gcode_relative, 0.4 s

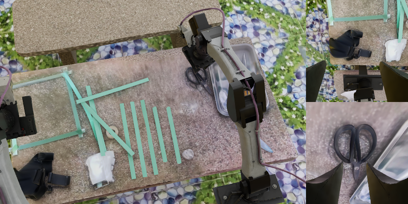R 477 -258 62, 24 6 -97, 30 -95 2, 38. L 274 352 312, 47 1 -88, -2 -100 -2, 87. Camera -106 49 1212, 39 -8 -92, -21 -98 0

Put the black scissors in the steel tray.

T1 G91 G1 X-0.2 Y-0.5 Z-0.6 A0.1 B0.0 C0.1 S37.6
